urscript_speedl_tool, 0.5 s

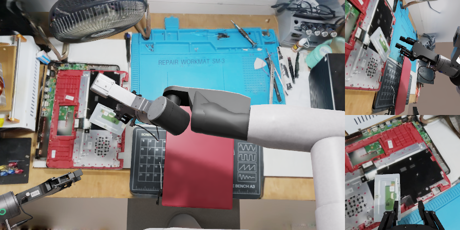R -142 915 223, -51 82 27, 48 0 88, 35. L -237 836 26, 81 42 41, 38 -91 19, 33. Camera 987, 0 98 21, 100 0 0

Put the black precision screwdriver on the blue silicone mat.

speedl(in_tool([-0.045, 0.096, -0.047, -0.04, -0.03, 0.09]), a=5) # right
rq_move(131) # right
speedl(in_tool([0.000, 0.000, 0.000, 0.00, 0.00, 0.00]), a=5) # left
rq_move(131) # left
